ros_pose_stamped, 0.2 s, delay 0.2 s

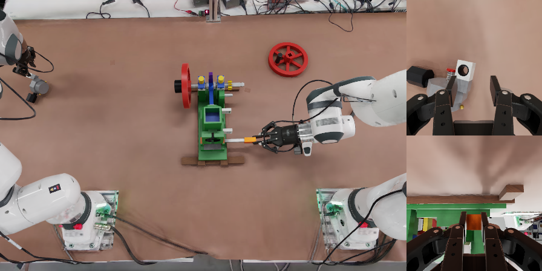R 267 -166 70, 3 87 -49, -100 3 0, 20. L 619 848 96, 5 31 -95, 98 -20 -1, 46. Camera -47 30 1042, 33 2 -94, -1 -100 -3
right_pose: {position: {x: 0.2671, y: -0.1658, z: 0.0701}, orientation: {x: -0.600, y: 0.621, z: 0.351, w: 0.363}}
right_gripper: {position: 0.0204}
left_pose: {position: {x: 0.6192, y: 0.8479, z: 0.0962}, orientation: {x: -0.766, y: -0.622, z: -0.120, w: 0.107}}
left_gripper: {position: 0.0464}

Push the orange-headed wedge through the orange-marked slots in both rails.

right_pose: {position: {x: 0.2671, y: -0.1283, z: 0.0662}, orientation: {x: -0.602, y: 0.616, z: 0.352, w: 0.367}}
right_gripper: {position: 0.0000}
left_pose: {position: {x: 0.6193, y: 0.8478, z: 0.0963}, orientation: {x: -0.767, y: -0.621, z: -0.120, w: 0.107}}
left_gripper: {position: 0.0462}
